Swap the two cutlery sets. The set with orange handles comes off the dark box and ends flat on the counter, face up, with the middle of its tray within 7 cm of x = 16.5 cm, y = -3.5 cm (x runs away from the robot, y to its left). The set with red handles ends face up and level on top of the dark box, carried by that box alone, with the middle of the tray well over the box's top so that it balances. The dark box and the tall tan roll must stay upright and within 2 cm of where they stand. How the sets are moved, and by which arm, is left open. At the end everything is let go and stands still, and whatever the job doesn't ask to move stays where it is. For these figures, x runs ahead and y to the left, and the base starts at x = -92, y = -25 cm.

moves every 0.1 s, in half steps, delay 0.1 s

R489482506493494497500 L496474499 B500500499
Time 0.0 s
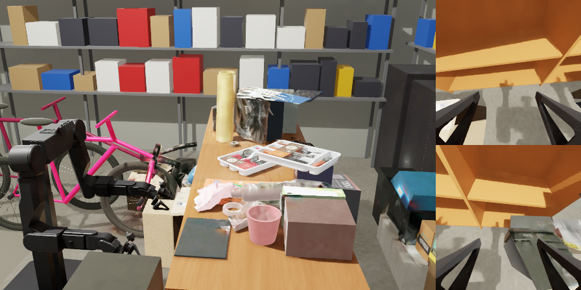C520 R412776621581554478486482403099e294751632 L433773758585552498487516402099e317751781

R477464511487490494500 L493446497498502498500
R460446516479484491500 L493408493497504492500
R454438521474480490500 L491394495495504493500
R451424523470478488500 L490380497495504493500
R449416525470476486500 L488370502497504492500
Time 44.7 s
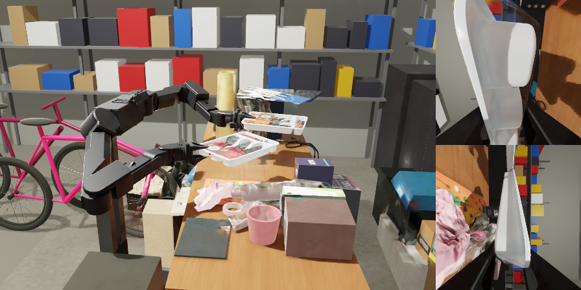C520 R489644631595502531502400500037e397648555 L547644734596500474500600501037e462615807

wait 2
R522498505498506501490 L494512502501500502490
R544498511498510501490 L486526502501500504490
R570498521502512499490 L478542502502500508490
R577504525502512499490 L473562499504502509490
R565510518501510502490 L475560498505502509490
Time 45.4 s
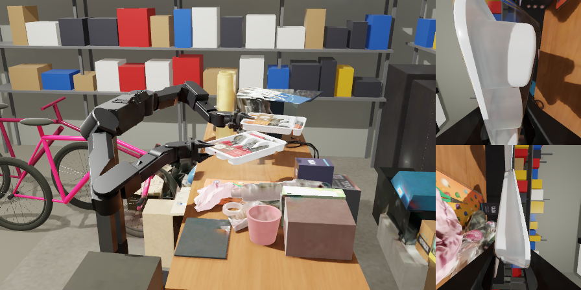C520 R497643632597501524501400501037e404651558 L545646734597501474499600500037e461615808

R566510515501512502490 L476560502505502509490
R573508516501514502490 L472560503503502510490
R565506520501510502490 L474556503505502509490
R563506520499510502490 L473560501505502511490
R571506518498514501490 L471558501505500509490
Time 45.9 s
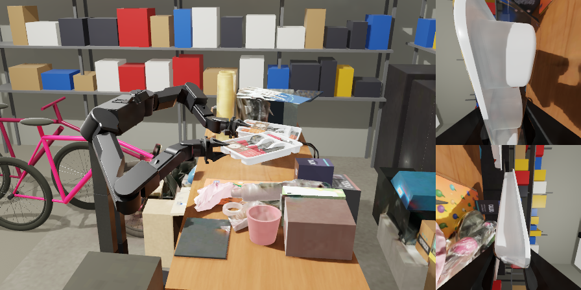C520 R512644636599501514501400500037e420655566 L540656735596506474494600501037e461618808

R574506520500512500490 L473556501505500509490
R572508522501512502490 L471560499505502509490
R574508520499514502490 L471558501505502509490
R572506520499514502490 L473554501505502509490
R570506523499512502490e556506555 L473556501505502509490
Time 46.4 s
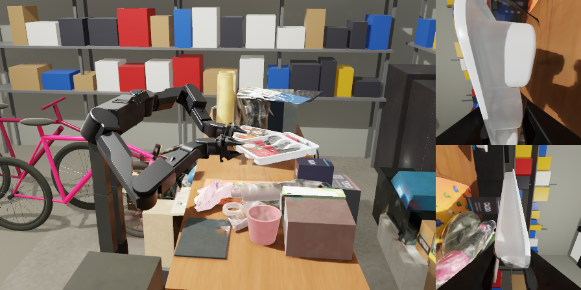C520 R528644639600501502501400500037e433657577 L535665735596511474490599503037e461621808

R573506524499512502490 L471554501503502510490e497524503
R570506521501512502490 L473554501503502510490e497522503
R571502518498514501490 L477546500504502507490
R575500517498514501490 L485534500
R563506520499510502490 L487534499
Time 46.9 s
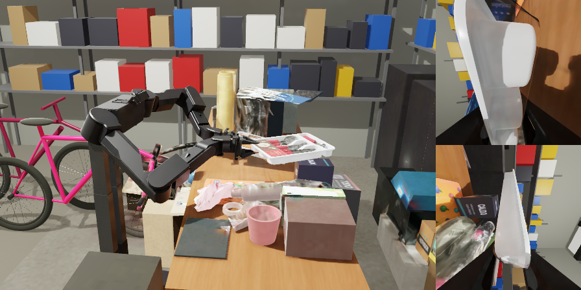C520 R544644642600501491501400499037e444657588 L531673736596515474486599504037e461624808

R560514517497506503490 L487546499503502505490
R559516511496504501490 L489544499503502505490
R548512508497504503490 L493534498
R537510507 L494530493
R534508510 L493528489
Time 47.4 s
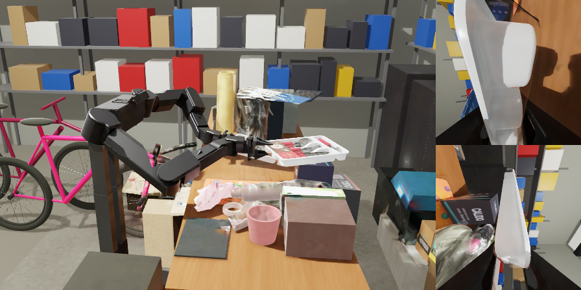C520 R557646642599502486501400499037e452655597 L530676737596515475485599503037e461626808

R534506512 L491530490
R528504513 L492528492
R518502514 L492526494
R514500515 L492524494
R515500517 L492524492
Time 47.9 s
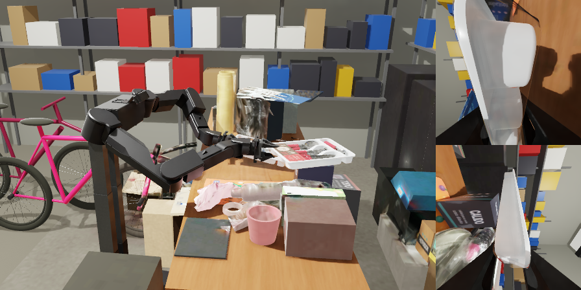C520 R563648641599502485502400499037e454653600 L530678737596515475485599503037e462626808

R517498518 L492524492
R517498518 L492522492
R517498516 L494518493
R512498515 L497508497
R507496517
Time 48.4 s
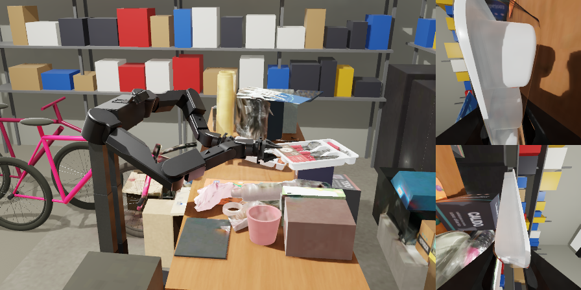C520 R566649640599502485502400499037e455653602 L529680736595517474484599504037e462627807

R503494518
R501494520
R501492520
R501492520
R501494518
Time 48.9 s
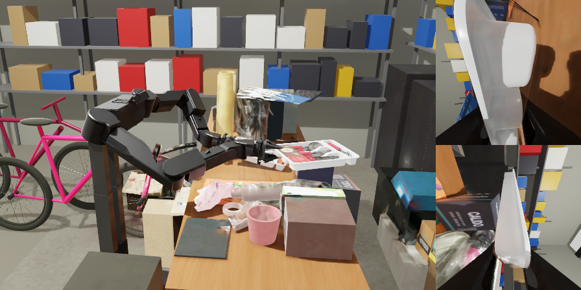C520 R566649641599502485502400499037e456652602 L529681736595517474484599505037e462627807

R501496510
hold
hold
hold
R502506499 L500498500500500500540
R502510501 L501498502500500500540
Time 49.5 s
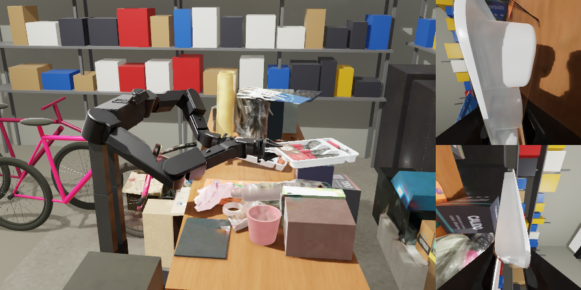C520 R567649643599502486502400500037e456652603 L529681736595517474484599504039e463627807

R503518505 L501500502501500502540
R504524509 L501502502501498502539
R501524510 L501500502500498500524
R500528508 L500500500500500500512
R499532504
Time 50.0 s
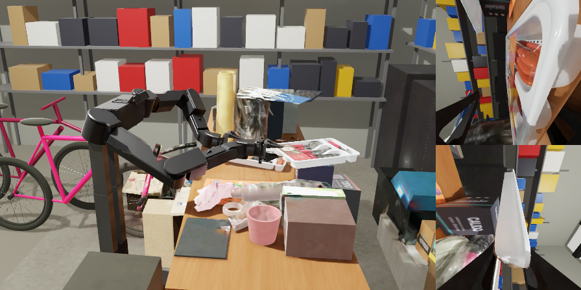C520 R568649643599500486500400501037e457652604 L529680736595516474484599504099e463627807

R499534504
R497538505
R497536505
R497532503
R497530503
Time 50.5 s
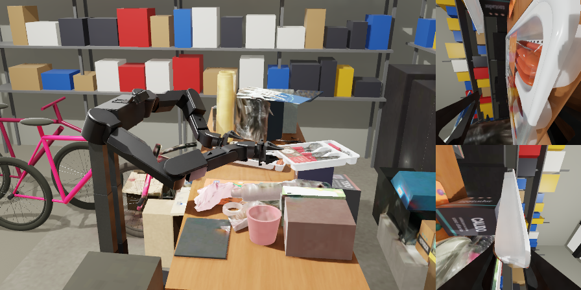C520 R568652643599500486500400501037e457653605 L529680736595516474484599504099e463627807

R495526503
R495524505
R495522505
R497520505
R497518505
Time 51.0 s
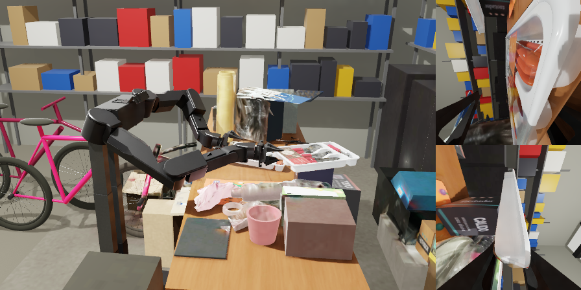C520 R568653643599501486501400501037e456654605 L529680736595516474484599504099e463627807

R497520505
R497516503
R499510502
R498506501
R498506501
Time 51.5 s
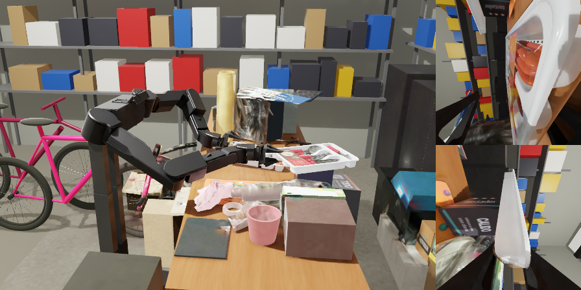C520 R568655644599501486501400500037e456654605 L529680736595516474484599504099e463627807

R498506501
R498506501
R498506501
R498504501
R498504501
R500504500
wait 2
R500502500500500500534 L496500501503500510500
R500502500500500500534 L490504503505500517500
R500504500498502501531 L485496504505500519500
R502512493499502502511 L475496507504500524500
R503512495 L470490510503500520500
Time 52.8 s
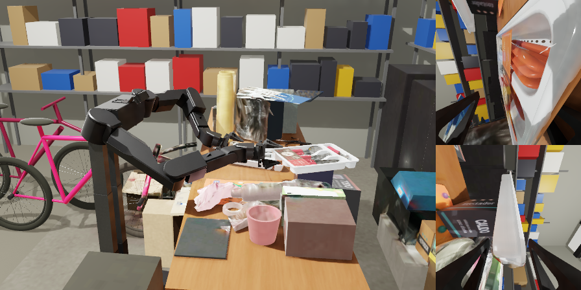C520 R567654645599500487500400500068e456655606 L528684737592530476471595509100e462625808

R500512494 L465490509505502517500
R500512494 L459492509504502514500
R500512494 L457486511500500508500
R495514495 L456480512501500510500
R487514497 L457468511500500508500
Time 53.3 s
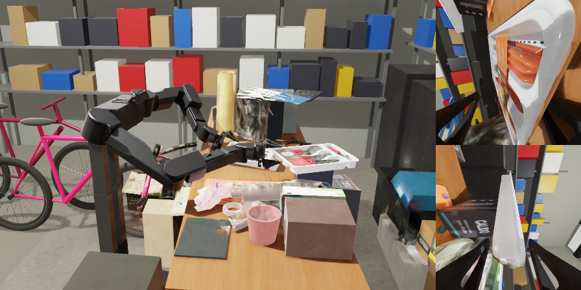C520 R567654645599499487499400500069e456655605 L520683739587543476458590512100e456621812

R470514498 L467446507
R455510502 L470438506499500502500
R443508495 L480432501
R437508496 L484432502
R430496502 L490460503
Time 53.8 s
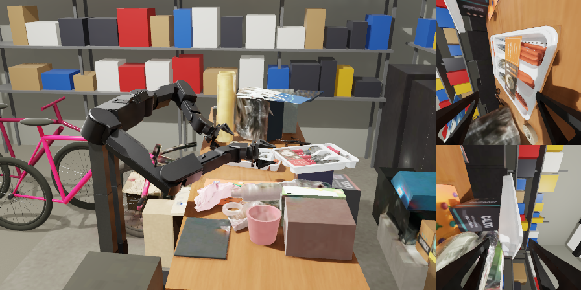C520 R559654646599500486500400500069e453658602 L514673740585547477455588513100e449616816

R431488506 L489488505
R452488505 L493502504
R463486501 L493502504
R468488496 L493502504
R467486494 L493502504
